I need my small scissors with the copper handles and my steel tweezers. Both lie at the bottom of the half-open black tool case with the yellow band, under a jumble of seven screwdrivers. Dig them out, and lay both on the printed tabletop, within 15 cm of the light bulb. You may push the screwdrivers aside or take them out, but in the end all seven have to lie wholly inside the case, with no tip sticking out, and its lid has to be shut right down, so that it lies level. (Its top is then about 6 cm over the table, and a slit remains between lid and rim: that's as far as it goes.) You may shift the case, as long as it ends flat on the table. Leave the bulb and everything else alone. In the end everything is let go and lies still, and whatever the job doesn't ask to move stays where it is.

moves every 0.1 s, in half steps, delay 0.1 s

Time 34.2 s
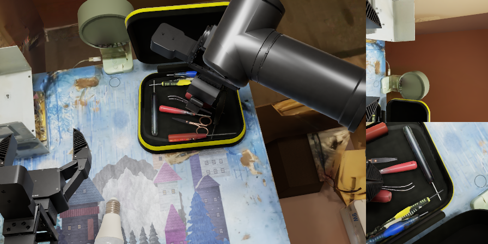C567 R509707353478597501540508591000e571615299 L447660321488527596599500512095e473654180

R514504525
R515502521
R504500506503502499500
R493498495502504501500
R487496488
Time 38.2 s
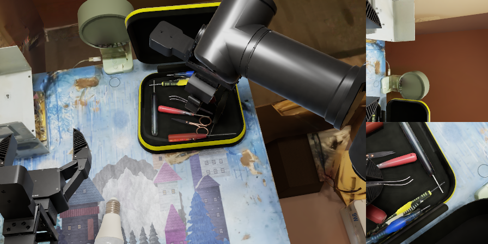C567 R510707353482598501546507588007e565612298 L447660321488527596599500512095e473654180

R491436505
R494462504
R496484505
R499496502
hold
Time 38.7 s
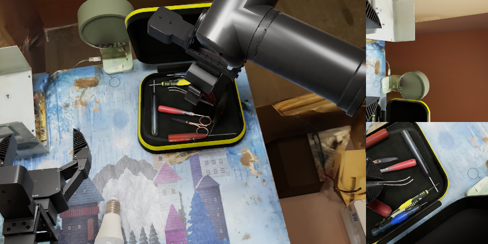C567 R509699353481598502546507588007e569611300 L447660321488527596599500512095e473654180

hold
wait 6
R494502472503506499494
R486504443504512500494
R476504430500510504494
R478504431500510504494
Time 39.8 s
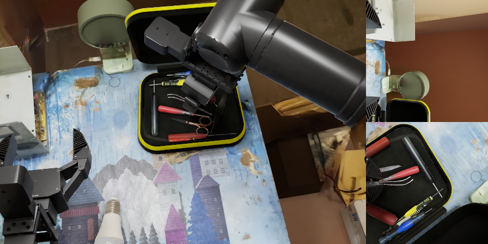C567 R507699345483598506552504585007e572617298 L447660321488527596599500512095e473654180

R478504431501512503494e519540480
R482504437501512503494
R489504442504512501494
R486506432502512501494
R484508433502512501494
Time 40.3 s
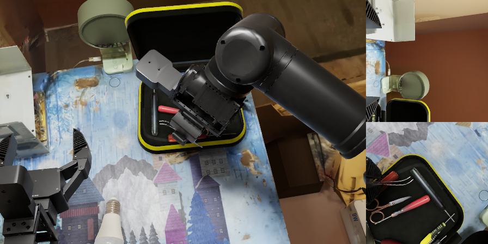C567 R503700329484598511561501579007e575629290 L447660321488527596599500512095e473654180

R482508432501512503494
R481510428501512503494e514542458
R483510435501510503494e522530472
R491520441503506497494
R489526437
